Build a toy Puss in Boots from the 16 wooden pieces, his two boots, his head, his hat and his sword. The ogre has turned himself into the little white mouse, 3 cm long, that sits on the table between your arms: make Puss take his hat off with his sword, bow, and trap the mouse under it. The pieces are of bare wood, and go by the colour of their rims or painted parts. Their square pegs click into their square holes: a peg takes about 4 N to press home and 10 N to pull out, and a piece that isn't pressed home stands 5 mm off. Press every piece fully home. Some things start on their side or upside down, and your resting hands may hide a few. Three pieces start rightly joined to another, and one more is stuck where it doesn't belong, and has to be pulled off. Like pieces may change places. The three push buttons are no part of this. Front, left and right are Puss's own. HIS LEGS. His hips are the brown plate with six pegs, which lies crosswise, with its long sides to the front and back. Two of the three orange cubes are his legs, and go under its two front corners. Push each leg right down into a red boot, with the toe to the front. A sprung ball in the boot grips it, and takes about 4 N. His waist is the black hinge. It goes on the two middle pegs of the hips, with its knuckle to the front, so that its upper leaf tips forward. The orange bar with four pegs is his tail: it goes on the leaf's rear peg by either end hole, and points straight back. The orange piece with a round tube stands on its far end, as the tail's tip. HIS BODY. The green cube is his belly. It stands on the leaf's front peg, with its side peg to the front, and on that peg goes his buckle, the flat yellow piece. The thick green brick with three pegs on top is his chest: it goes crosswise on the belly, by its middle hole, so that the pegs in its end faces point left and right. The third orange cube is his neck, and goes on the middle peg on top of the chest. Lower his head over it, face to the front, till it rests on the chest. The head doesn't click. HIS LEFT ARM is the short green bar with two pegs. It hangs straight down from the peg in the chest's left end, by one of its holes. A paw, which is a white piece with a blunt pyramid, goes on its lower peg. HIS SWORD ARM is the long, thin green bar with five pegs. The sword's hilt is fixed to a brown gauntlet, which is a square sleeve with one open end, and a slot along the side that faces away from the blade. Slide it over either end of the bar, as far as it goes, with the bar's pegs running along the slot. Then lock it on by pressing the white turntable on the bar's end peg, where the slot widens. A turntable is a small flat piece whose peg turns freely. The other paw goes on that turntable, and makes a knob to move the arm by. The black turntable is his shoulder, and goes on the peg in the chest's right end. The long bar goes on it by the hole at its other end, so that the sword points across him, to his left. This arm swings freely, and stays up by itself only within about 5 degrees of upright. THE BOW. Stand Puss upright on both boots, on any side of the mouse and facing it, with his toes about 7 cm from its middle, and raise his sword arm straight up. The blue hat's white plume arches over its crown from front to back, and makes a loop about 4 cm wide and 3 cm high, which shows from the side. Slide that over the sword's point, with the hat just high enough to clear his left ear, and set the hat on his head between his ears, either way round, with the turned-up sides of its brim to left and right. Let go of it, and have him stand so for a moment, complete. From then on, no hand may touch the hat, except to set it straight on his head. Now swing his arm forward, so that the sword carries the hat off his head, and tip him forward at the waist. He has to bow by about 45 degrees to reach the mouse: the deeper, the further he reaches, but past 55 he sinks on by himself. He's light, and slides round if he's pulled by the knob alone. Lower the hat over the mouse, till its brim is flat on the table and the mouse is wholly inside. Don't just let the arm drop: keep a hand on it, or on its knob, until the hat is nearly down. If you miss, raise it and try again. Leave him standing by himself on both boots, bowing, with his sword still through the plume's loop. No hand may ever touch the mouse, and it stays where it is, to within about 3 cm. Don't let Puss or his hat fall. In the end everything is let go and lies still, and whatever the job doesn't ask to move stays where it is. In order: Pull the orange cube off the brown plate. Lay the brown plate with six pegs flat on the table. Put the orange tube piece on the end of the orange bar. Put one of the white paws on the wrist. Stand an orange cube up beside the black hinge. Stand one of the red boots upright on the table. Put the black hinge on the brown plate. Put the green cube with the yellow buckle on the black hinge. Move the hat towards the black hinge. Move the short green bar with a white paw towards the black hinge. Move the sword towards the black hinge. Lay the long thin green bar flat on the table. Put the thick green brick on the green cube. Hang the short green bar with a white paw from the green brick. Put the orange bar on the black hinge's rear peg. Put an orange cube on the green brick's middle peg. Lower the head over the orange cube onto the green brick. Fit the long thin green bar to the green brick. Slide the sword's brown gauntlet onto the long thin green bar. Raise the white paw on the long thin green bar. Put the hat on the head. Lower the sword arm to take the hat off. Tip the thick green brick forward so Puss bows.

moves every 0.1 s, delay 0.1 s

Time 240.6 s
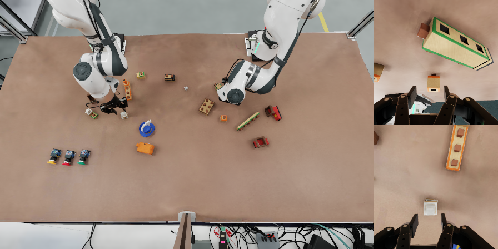C571 R403718345500600499592501539046e388570429 L566720397521569569404500529054e598580412

L496500503
L497500503
L498499502
hold
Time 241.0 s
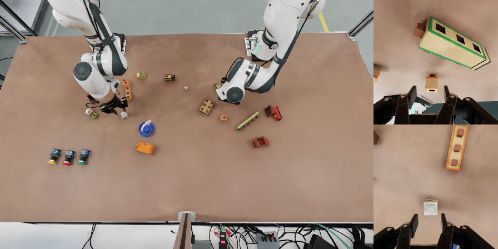C571 R403718345500600499592501539046e388570429 L565720398521571568405500530054e598579412

hold
hold
hold
hold
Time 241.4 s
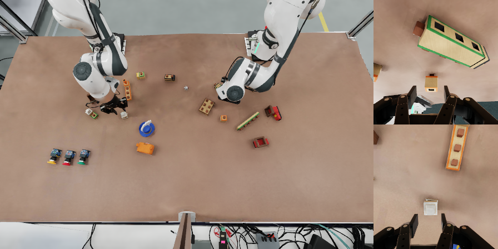C571 R403718345500600499592501539046e388570429 L565720398521571567405500530054e599579413

L504511510500501500500
L508521521
L511529531
L509523526
L507521522
